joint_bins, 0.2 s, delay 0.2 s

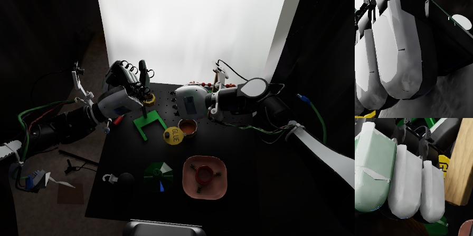R joints -11 -84 100 -111 54 -23, 568 -44 105, 23 -1 -97, 8 -100 3, 16, tips 39 93 69, 39 51 73, 24 75 5, 40 72 -8, 55 71 -20. L joints 35 -63 81 38 -70 121, 561 130 270, 98 -17 -13, -13 -95 30, 49, tips 17 -109 82, 17 -35 85, 14 -73 18, 31 -74 7, 48 -74 -3. Camera 138 -16 740, 51 3 -86, 7 -100 1

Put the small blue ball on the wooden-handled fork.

126 130 124 130 126 126 0 128 128 128 128 128 128 128 128 128 128 128 128 128 128 128 128 128 128 128 128 128 146 128 128 128 128 128 128 128 128 128 128 128 128 128 128 128
